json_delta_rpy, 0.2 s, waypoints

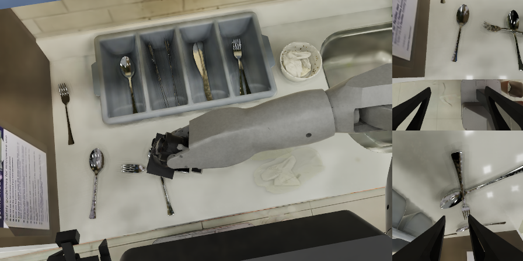R 381 102 85, 13 24 -96, -93 37 -4, 39. L 186 303 110, 57 -1 -82, 1 -100 1, 89. Camera 177 33 991, 29 -5 -96, -16 -99 0

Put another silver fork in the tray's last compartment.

{"right": {"position": {"x": -5.2, "y": -7.3, "z": -8.8}, "rotation": {"roll": -0.5, "pitch": 1.0, "yaw": 1.0}, "grip": 0.30}, "left": {"position": {"x": 0.0, "y": -0.1, "z": -0.1}}}
